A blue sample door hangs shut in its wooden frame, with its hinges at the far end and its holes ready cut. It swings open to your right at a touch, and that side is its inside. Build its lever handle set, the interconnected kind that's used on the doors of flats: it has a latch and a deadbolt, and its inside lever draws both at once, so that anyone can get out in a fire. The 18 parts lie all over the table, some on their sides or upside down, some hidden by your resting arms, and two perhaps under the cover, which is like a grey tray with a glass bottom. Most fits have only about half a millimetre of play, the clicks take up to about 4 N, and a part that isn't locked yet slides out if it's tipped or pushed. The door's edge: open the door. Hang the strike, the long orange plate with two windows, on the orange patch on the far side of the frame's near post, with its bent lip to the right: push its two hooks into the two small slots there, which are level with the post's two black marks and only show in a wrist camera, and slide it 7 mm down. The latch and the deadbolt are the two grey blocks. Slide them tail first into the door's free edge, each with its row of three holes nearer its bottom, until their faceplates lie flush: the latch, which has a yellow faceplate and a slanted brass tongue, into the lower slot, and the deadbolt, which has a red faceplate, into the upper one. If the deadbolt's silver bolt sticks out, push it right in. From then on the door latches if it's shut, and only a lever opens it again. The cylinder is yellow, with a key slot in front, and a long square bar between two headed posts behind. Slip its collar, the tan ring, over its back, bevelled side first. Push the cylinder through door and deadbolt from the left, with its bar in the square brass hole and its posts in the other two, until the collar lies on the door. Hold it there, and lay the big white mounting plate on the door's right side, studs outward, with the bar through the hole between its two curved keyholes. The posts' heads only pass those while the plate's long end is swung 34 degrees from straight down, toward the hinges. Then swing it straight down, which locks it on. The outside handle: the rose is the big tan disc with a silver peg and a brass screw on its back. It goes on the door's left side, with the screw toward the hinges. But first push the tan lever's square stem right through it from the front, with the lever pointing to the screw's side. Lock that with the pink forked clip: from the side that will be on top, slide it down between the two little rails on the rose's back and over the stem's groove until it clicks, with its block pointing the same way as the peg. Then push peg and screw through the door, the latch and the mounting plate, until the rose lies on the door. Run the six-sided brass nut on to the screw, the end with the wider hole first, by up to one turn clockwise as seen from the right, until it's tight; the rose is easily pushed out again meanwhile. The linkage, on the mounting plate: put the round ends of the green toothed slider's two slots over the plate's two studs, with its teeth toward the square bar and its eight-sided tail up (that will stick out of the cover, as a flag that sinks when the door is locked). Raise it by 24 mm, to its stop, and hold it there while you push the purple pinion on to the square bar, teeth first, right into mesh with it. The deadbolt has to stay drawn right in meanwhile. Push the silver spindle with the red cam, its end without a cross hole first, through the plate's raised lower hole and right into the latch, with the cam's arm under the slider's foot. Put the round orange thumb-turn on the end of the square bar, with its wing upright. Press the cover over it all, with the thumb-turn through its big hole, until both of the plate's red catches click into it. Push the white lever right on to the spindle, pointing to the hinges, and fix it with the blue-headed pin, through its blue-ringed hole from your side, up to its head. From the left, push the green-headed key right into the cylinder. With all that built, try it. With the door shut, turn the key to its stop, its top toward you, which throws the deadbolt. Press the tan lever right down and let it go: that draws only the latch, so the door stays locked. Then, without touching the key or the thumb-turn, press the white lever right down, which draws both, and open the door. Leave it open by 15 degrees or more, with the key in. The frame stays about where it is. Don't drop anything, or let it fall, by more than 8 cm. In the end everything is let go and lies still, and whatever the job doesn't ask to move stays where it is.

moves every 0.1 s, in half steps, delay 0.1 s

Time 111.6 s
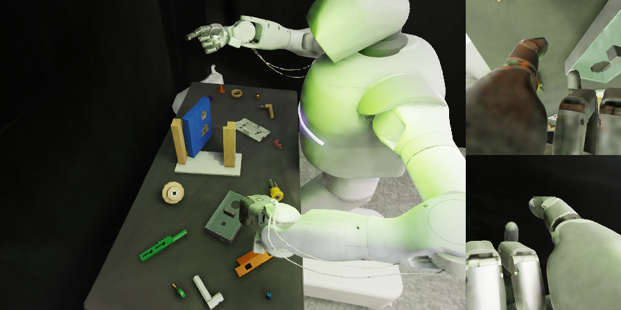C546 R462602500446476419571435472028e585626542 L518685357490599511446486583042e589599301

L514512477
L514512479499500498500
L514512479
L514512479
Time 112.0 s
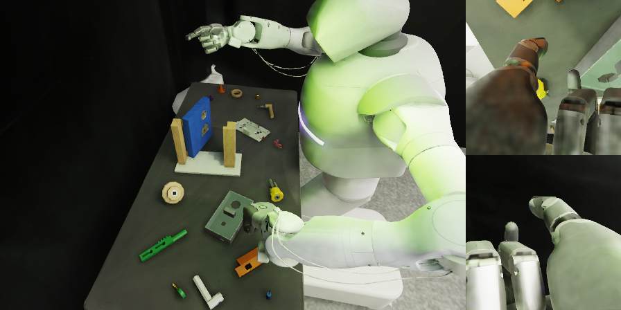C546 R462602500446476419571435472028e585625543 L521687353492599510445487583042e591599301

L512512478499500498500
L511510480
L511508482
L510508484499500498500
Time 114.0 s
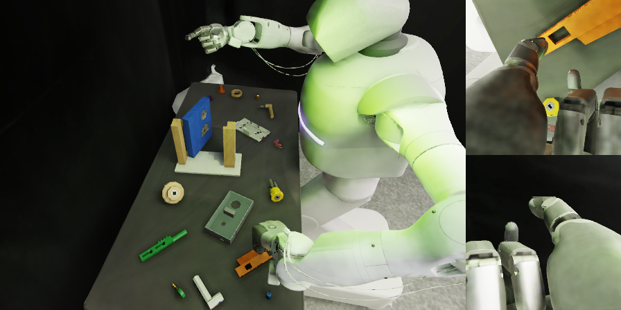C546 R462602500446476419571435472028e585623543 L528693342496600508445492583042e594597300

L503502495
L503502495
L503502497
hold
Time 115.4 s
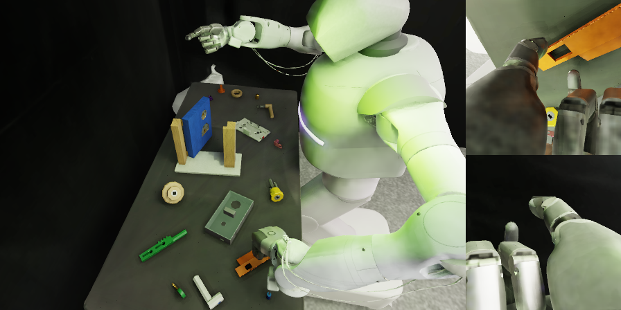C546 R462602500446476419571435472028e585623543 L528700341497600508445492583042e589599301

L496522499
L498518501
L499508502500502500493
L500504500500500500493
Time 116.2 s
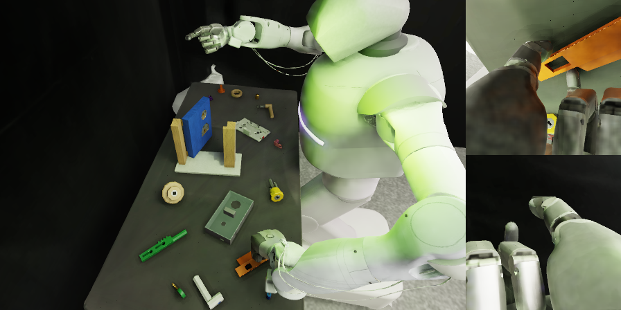C546 R462602500446476419571435472028e585623543 L528703341497600508445491583032e586600301

L500500500500500500479
L500500500500500500479
L500500500500500500479
L500488500
L500478500
L498472499
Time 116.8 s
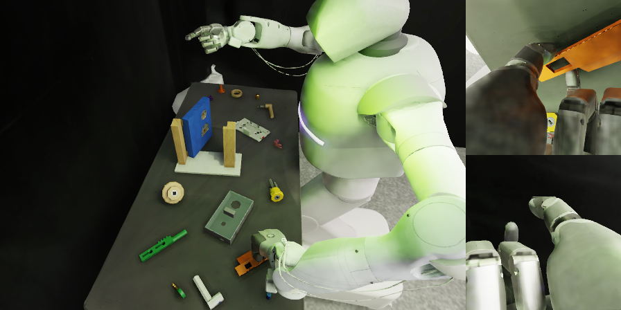C546 R462602500446476419571435472028e585623543 L528702341497600508446491583025e587600301

L500472500
L500474500
L500474500
L498472499
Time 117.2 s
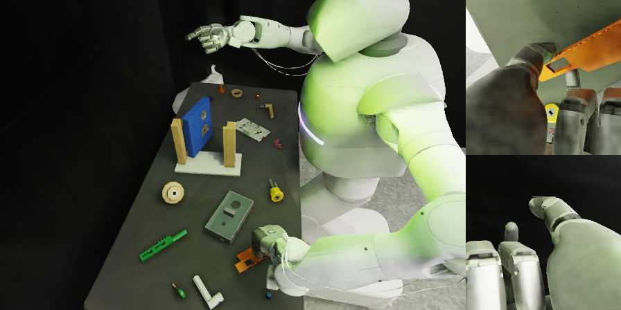C546 R462602500446476419571435472028e585623543 L528696341497600508446491583025e591598301

L500484500
hold
hold
hold
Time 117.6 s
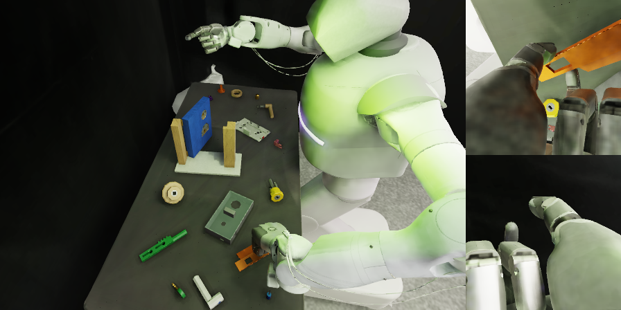C546 R462602500446476419571435472028e585623543 L528694341496600508445491583025e592596301

hold
hold
hold
hold
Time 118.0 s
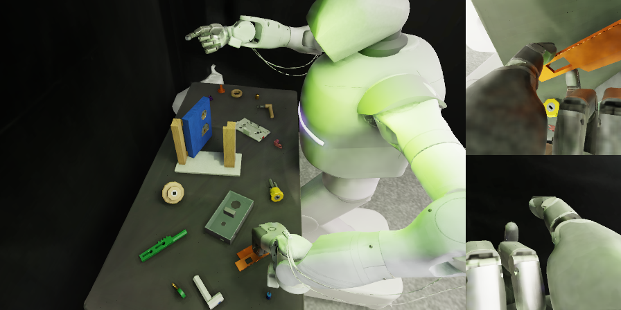C546 R462602500446476419571435472028e585623543 L528694341497600508445491583025e592596301

hold
hold
hold
L500490506501500498490
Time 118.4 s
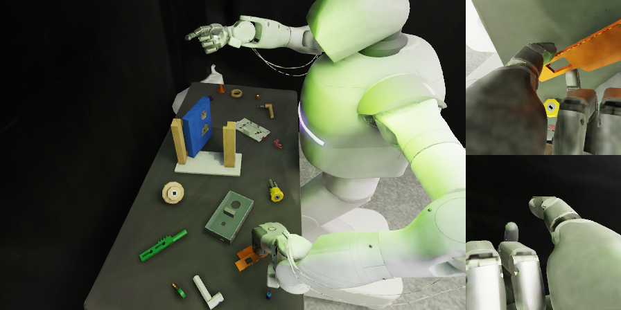C546 R462602500446476419571435472028e585623543 L528694341497600508445491583025e592596301

L501480511501498496490
L505476512502498494490
L504486507
L508492510500498492490
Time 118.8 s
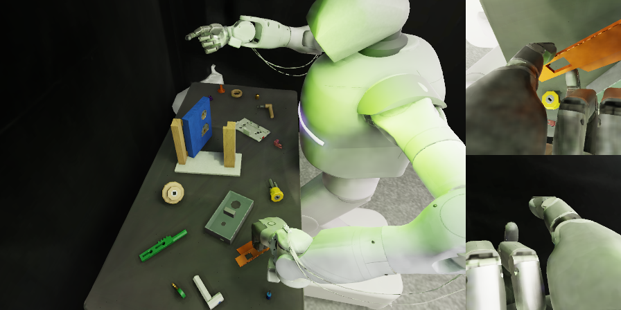C546 R462602500446476419571435472028e585623543 L528690343498600509444492583025e592593301

L508488519503496490490
L506486522503496490490
L506486522503496490490
L508484523503496490490
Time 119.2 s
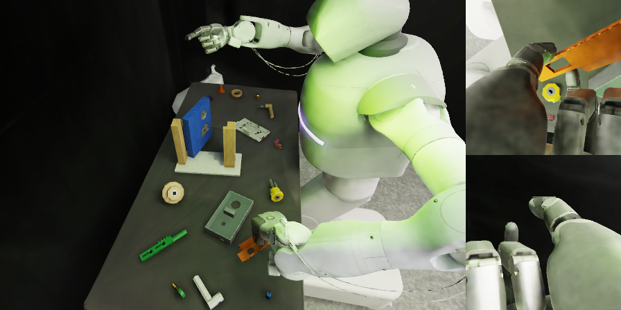C546 R462602500446476419571435472028e585623543 L529687347504599510441494581025e591592301

L509486521502496492490
L507486520502496492490
L505484522502496492490
L504484524502496492490
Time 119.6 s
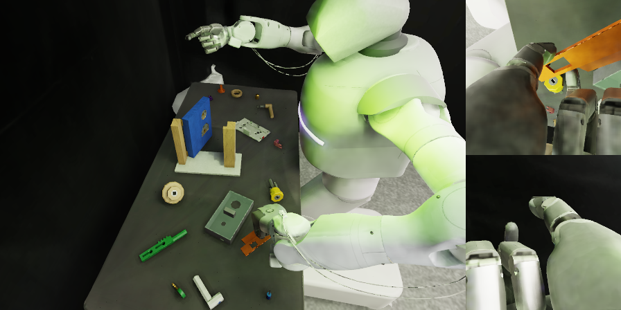C546 R462602500446476419571435472028e585623543 L531684351510599512439496579025e591590301

L505484522502496492490
L505484522502496492490
L505484522502494492490
L504484524502494492490
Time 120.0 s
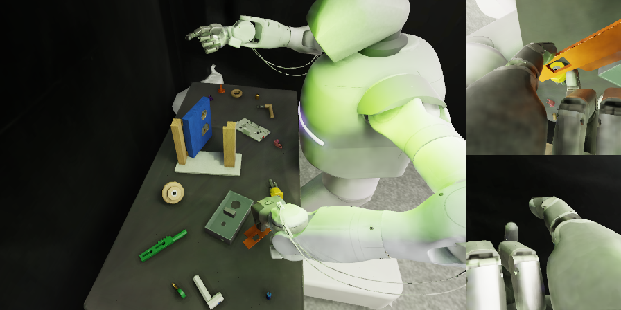C546 R462602500446476419571435472028e585623543 L532681356515598514437499577025e591590301

L502488515502498494490
R503502497 L500488515502498494490
R508506494501498502500 L501486521502496492490
R508508492501496502500 L502484525502496492490
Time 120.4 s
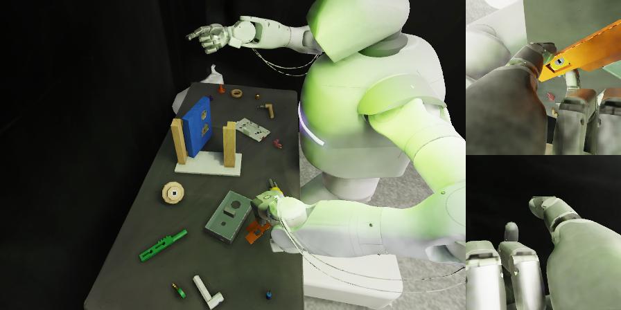C546 R462602500446476419571436472028e586623544 L532678360520597516434501575025e591590301

R508506492503496503500 L502484523504496493490
R508506494 L502484523504496491490
R508506494503496503500 L502484523504496491490
R508506492503496503500 L502484525504496493490
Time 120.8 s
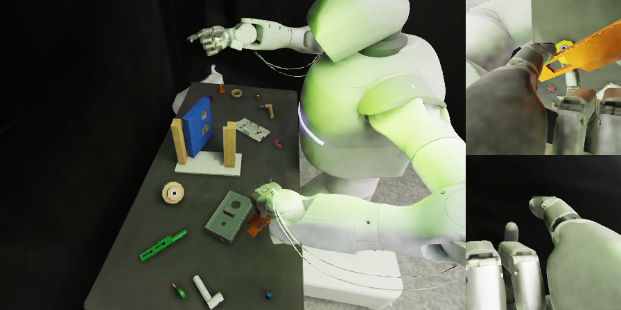C546 R464603499448476418573437472028e587623544 L533675364525595519432503573025e591591301

R503504495 L500492515
R506506493503496503500 L500490515502498494490
R511510490505494505500 L501486521502498492490
R514514487505496505500 L500484525504498493490
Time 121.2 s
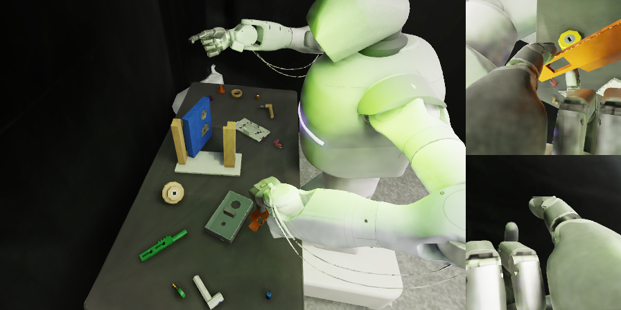C546 R465604497451477416575440473028e587623544 L533672368530593522431505572025e590592301

R514512487505496503500 L500484525504496491490
R514512487505494503500 L500484525504496491490
R514510487505494505500 L500486525504496493490
R514512487505494505500 L500486523504496493490
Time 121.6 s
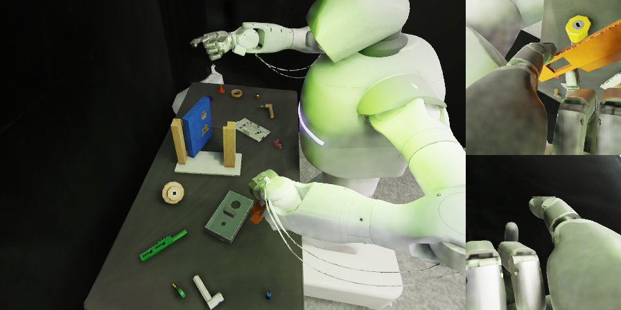C546 R468606495456478413578444474028e589623545 L533668374535590526429508570025e589595301

R514512487505494505500 L500484523506498493490
R514512485505494505500 L498484524506498493490
R516514486507494506500 L498484524504496491490
R516514486507494506500e507490506 L500484525504496491490
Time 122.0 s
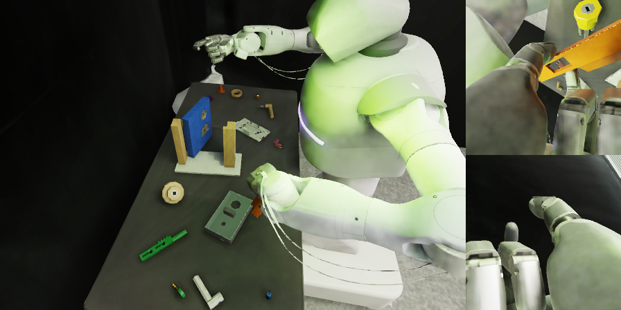C546 R471609492460480411582448476028e591623545 L533665379540587530428509569025e588597301

R517514484505492505500 L500486525504498493490
R517512484505492505500 L498486524506498493490
R514512485507494504500 L498486522506498493490
R514512487507494506500 L498486522504496493490
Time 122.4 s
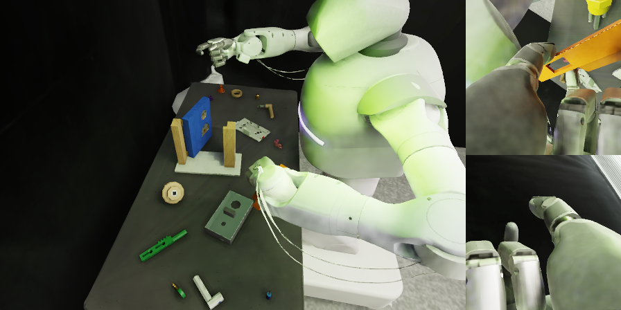C546 R475611489466482408585452478028e592622546 L533662384544583534427511568025e586600301

R516514486505494505500 L498484524504496491490
R517514484505494505500 L498484524506498491490
R517514484507492506500 L496486524506498493490
R516514486507492506500 L498486524504496493490
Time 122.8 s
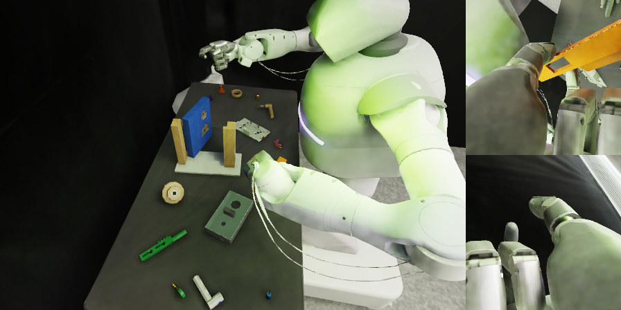C546 R478614485471484406588457480028e593621546 L533659389548579538426513566025e584602302

R516514486507494506500 L498484524504496491490
R514512485505494505500 L499486520504498493490
R514512485505494505500 L497488520506498493490
R516512486505494505500 L496486524506498491490
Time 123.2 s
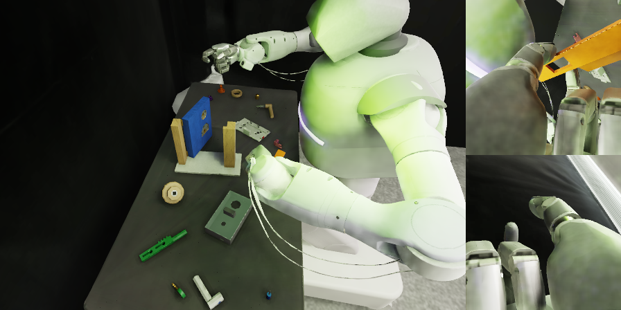C546 R481616483476487404591462482028e593621546 L532656393552574542426515565025e582605303

R519514484507494506500 L496486524506498491490
R517514484507492506500 L496484524506498493490
R517514484505492505500 L496484524504498493490
R516514486505494505500 L498484524504498491490e492526508
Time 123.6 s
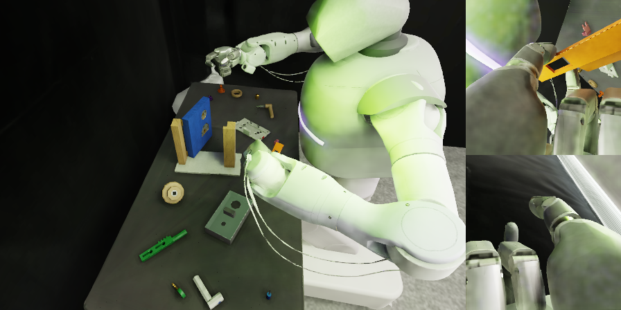C546 R484619479481490402593466485028e594621546 L531653398556569546425516565025e580608304

R514512487505494503500 L497488520506498493490e494524507
R514512487505494503500 L499492520506498493490
R517512484507494506500 L496488524506498491490
R519514484507492506500 L496484524506498491490
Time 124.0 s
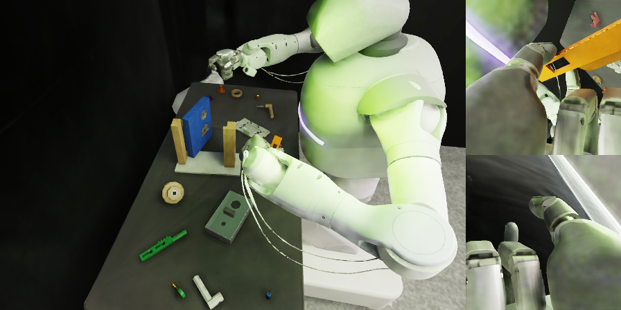C546 R487621476485493401595470488028e594622546 L531650403559564550425518564024e578613306

R517514484507492506500 L494484523506498491490
R517514484507494506500 L494486523506498491490
R517514484504494507500 L495486526506498493490
R514512487505494505500 L497488520503500495490
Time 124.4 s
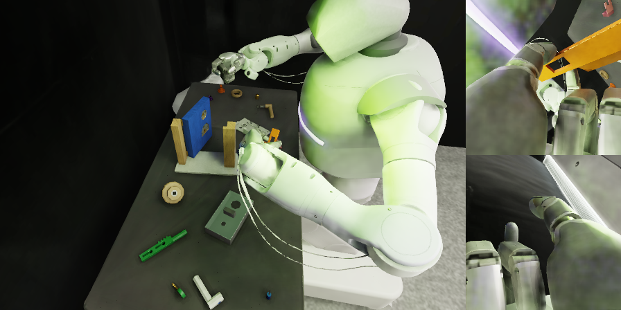C546 R491624473491497400597475491028e594622546 L529647408562557554425520564024e575616308

R514512487505494503500 L495488517504500493490
R517512484505492505500 L492488521506498491490
R519514484507492506500 L494486523506498491490
R517514484507494506500 L493486525506500491490
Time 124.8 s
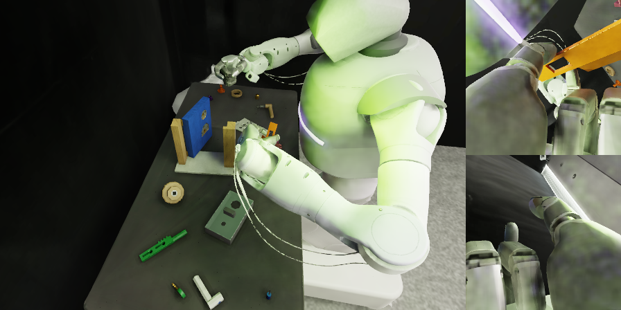C546 R494626470495501400598479495028e595622546 L528644412564551557426521564024e572619310

R517514484507494506500 L493486525508500492490
R519514484505492505500 L494486523508498492490
R514510487503494505500 L495490517503498495490
R512510487505494505500 L493490517503500495490
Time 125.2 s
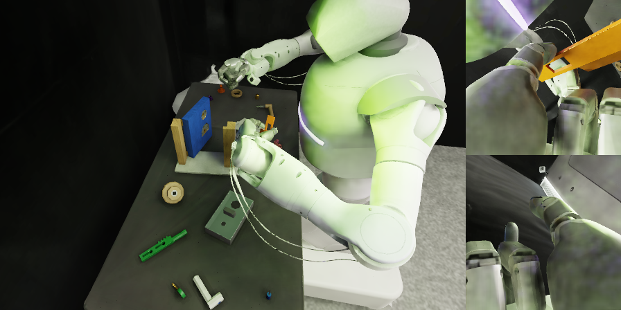C546 R498629467500505400599484499028e595623546 L527641417566544560427522564024e569623312

R516512486507494506500 L492488521506500493490
R519512484507492506500 L491486525508500492490
R519514482507492506500 L491486525508500492490
R517514482505492505500 L492486523508500492490e480504513
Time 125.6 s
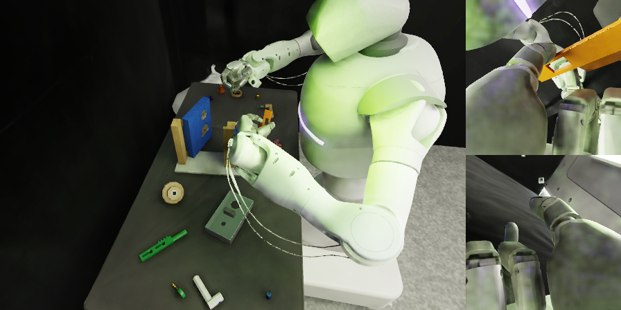C546 R501631465504509400599487503028e595623545 L525639421568539562427523565024e567625315

R517514484504494507500 L490486522508500492490e480502511
R511510490505496505500 L492492514503500495490
R511510489505494503500 L494494513503500497490
R517512484505492505500 L493490517505500495490
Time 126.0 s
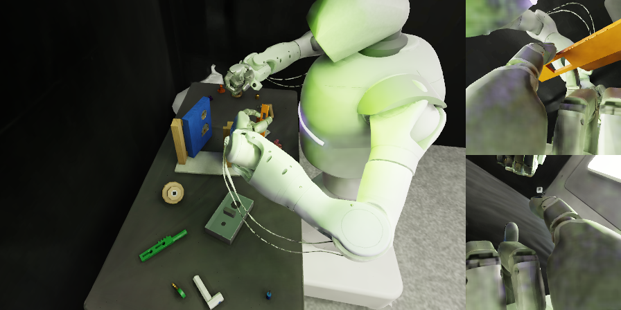C546 R504634462508512401599492507028e594624545 L523637425570532564429524566024e564626317

R519514482507492506500 L492488521508500494490
R519514482507494506500 L492488521506500491490
R519514482506494508500 L492488521506500491490
R517514484506492508500 L492488521506500493490
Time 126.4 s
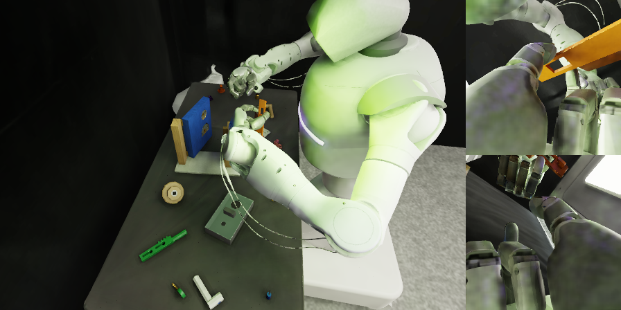C546 R507636458512517402599495512028e594624545 L522634429571525566430524567024e561629320

R511508490503494503500 L495494511
R509506490503496503500 L496496507502500499490
R512510487503496503500e504516493 L497494510503500497490
R512510485503496503500e504518491 L497492512505500497490
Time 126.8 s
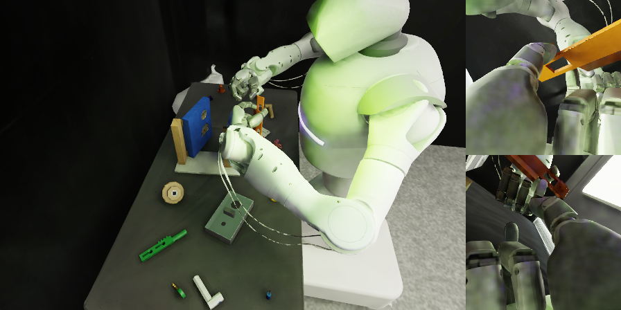C546 R510639455516522404599499516028e594625544 L521633432572521566430525568024e559630323

R512510487503496503500 L495494511503500497490
R511508489503496505500 L496494509
R509508490503496503500 L498496508502500499490
R509508490503496503500 L498496508503500497490
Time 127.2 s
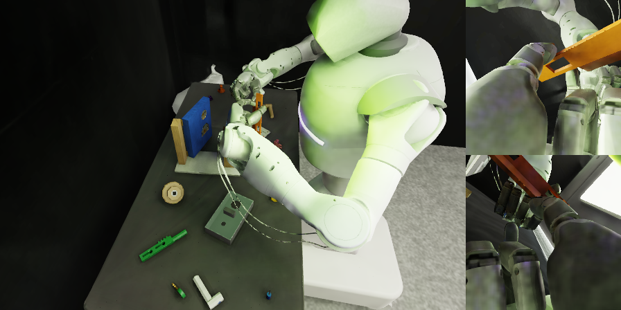C546 R512640453518524405598501518028e594628543 L520631433572518567431525568024e558631324

R509506490 L498496508
R506504493 L499498504
R503504495502498501500
R502504492
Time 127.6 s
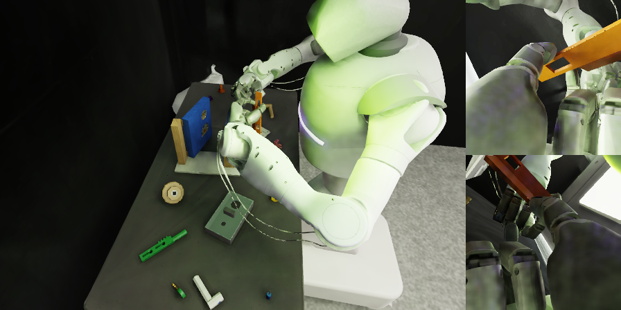C546 R514642451519526405598502520028e594628543 L519631435572516567431525568024e558632325

R501502490e502516492
R502502492e504516491
R502504492
R502504492
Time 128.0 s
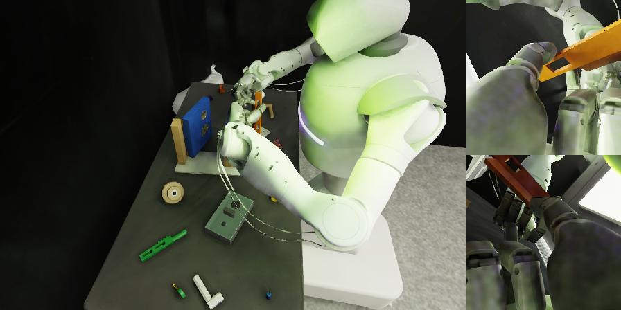C546 R514642450520526405598502521028e594630542 L519631435572516567431525568024e558632325

R502502492
R502502492
R502504492
R502504492
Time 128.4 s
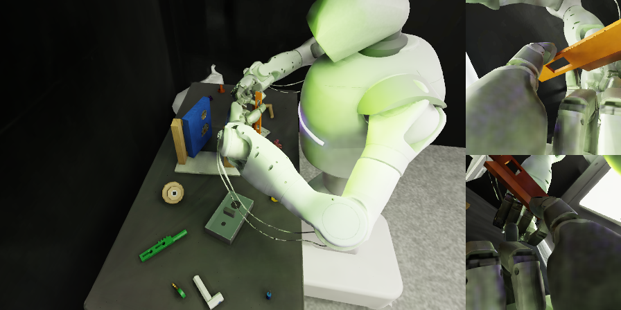C546 R514642448520526406598502521028e594631541 L519631435572516567431525568024e558632325

R502502492
R502502492
R502502492
R501502496
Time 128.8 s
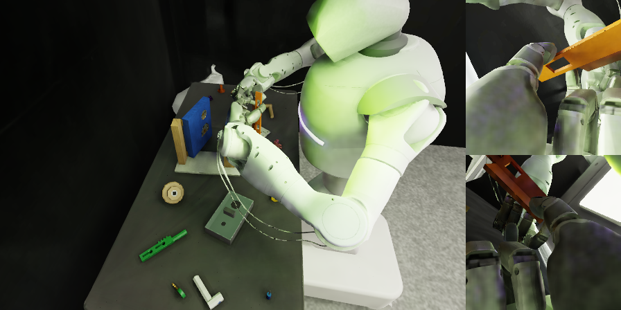C546 R515643447520526406598502521028e594632541 L519631435572516567431525568024e558632325

hold
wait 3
R502504492
R504504486
R504504486
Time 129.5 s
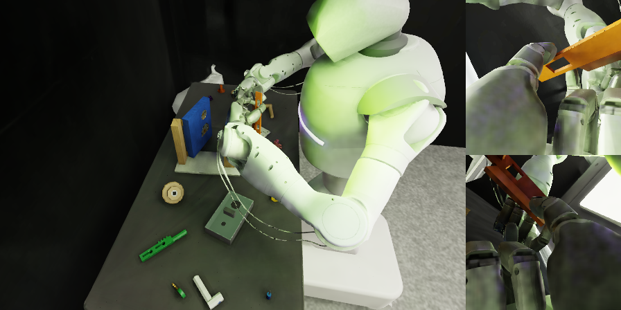C546 R515643445520526406598502521028e594633540 L519631435572516567431525568024e558632325

R503504488
R503504488
R503502488502500499500
R503502490
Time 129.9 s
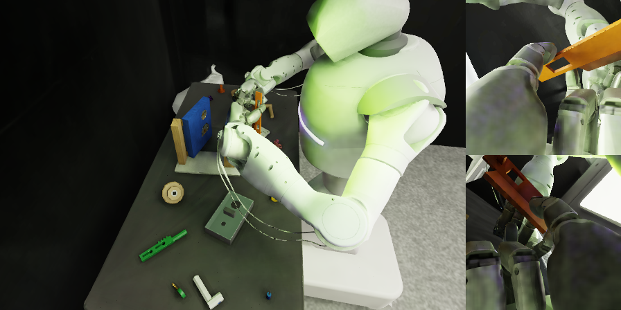C546 R516644443520527406598502521028e594634539 L519631435572516567431525568024e558632325

R503502490
R500502492
R500502492
R502502492
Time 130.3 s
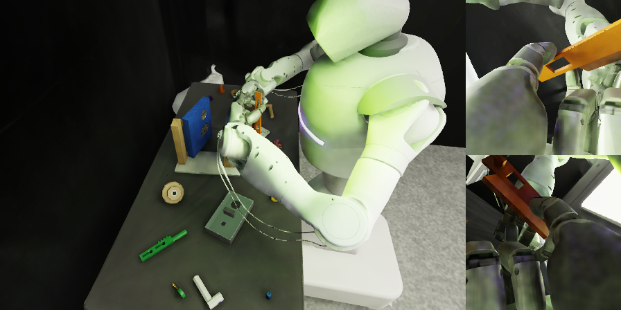C546 R516645441520527406598501521028e593635539 L519631435572516567431525568024e558632325

R502502492
R502502494
R502502494
R502502494
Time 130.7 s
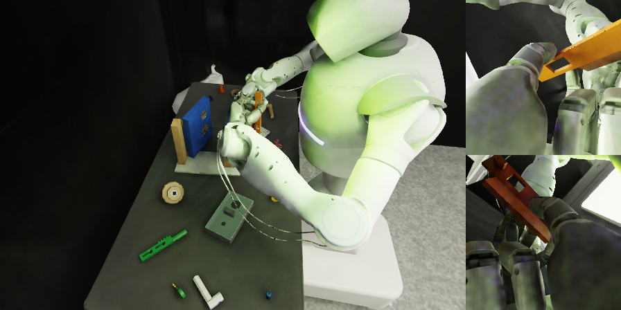C546 R516645440520527406598501521028e593635538 L519631435572516567431525568024e558632325

R502502492
R502502492
R502502492
R502502492502500499500
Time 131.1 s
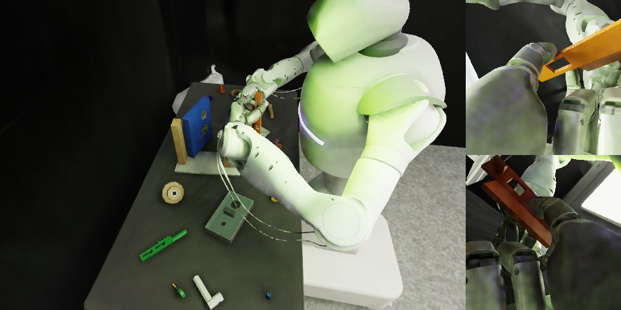C546 R517646438520527406598501521028e593636537 L519631435572516567431525568024e558632325

R501502496
R500500500500500500471
R500500500500500500471
R500500500500500500494
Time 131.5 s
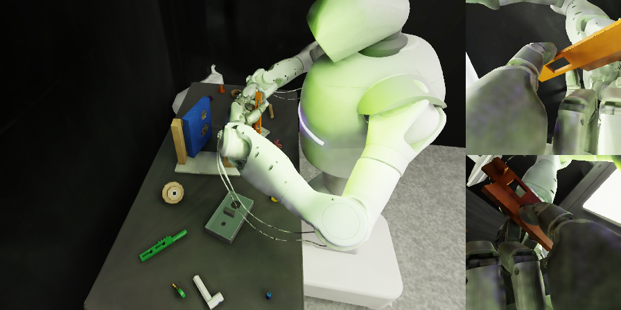C546 R517646437520528406598501521005e593636537 L519631435572516567431525568024e558632325

hold
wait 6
L500500500502500501521
L500500500502500501521
L499500502501500498518
